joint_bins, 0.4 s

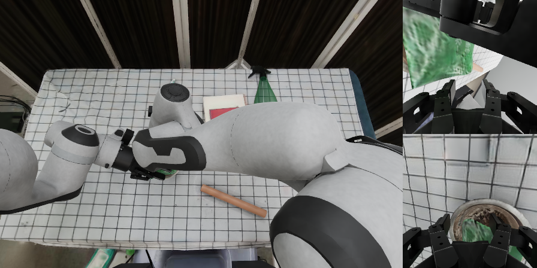R joints -1 33 34 -120 1 150 -20, 472 114 70, -13 29 -95, 3 -96 -29, 58. L joints 6 17 -4 -140 -61 111 -10, 383 80 114, -24 -84 -49, 38 -54 75, 40. Camera 218 -32 838, 38 -2 -93, -2 -100 1

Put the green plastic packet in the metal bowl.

129 131 127 133 127 125 128 175 128 120 128 122 129 127 126 119
